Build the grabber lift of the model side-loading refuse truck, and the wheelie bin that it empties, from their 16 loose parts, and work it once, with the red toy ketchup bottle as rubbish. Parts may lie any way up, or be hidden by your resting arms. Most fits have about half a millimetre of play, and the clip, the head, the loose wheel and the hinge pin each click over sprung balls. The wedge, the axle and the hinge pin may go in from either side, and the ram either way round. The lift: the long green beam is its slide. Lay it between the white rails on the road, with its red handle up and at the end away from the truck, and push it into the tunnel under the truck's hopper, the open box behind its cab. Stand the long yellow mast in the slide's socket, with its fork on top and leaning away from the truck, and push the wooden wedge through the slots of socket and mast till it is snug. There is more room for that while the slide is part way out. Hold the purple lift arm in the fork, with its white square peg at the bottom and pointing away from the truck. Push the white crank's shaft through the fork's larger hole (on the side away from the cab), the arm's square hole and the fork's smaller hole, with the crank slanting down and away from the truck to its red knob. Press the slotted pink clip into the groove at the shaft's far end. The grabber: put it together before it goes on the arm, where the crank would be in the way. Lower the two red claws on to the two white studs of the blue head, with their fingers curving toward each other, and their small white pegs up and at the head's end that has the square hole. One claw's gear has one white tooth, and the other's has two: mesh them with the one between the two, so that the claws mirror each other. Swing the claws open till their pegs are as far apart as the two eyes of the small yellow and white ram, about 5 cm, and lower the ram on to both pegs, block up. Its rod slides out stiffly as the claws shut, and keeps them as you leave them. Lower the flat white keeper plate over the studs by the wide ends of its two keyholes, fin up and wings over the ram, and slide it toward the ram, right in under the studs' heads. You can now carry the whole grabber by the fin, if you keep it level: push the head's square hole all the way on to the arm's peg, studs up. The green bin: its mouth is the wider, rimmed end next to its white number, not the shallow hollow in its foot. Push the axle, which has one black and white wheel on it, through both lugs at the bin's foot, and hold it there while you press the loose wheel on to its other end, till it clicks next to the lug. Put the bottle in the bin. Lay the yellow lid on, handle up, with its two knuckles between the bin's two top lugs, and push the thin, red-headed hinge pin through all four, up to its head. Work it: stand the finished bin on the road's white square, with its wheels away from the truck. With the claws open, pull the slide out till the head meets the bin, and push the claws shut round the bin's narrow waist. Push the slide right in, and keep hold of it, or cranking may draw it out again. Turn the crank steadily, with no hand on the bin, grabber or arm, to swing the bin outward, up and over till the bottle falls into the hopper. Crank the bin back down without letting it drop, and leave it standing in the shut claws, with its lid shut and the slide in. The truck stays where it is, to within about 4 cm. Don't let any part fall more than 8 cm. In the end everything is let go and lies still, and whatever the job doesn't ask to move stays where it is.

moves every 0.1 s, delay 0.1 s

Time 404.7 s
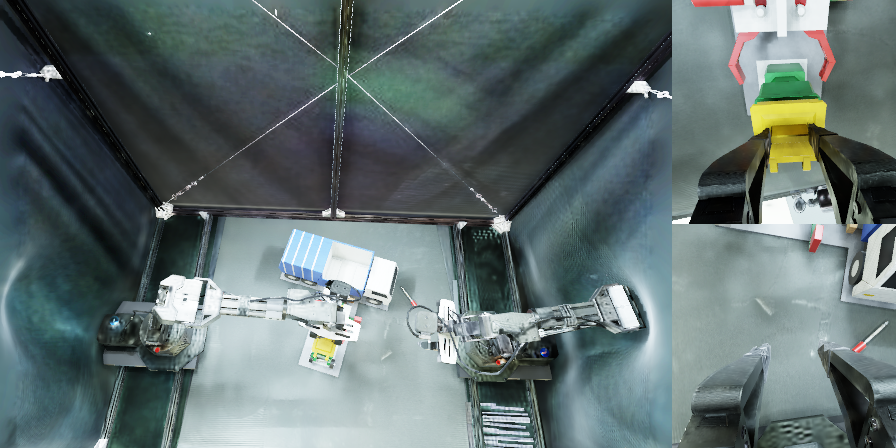C564 R564770299452587506512500599036 L502780298494600503596506472030

L500501500
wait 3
L501500501
hold
hold
L500500500
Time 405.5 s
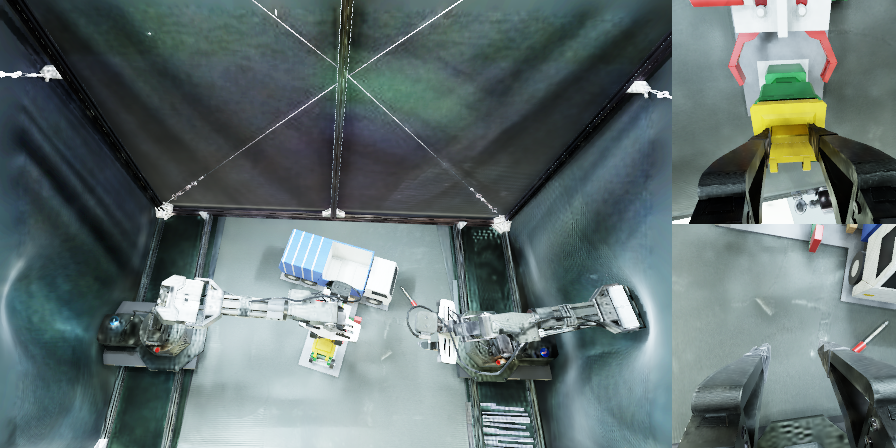C564 R564770299452587506512500599036 L502780298494600503596507472030

L501501500
L500502500
L501502500
L500504500
L500505500
L499507501
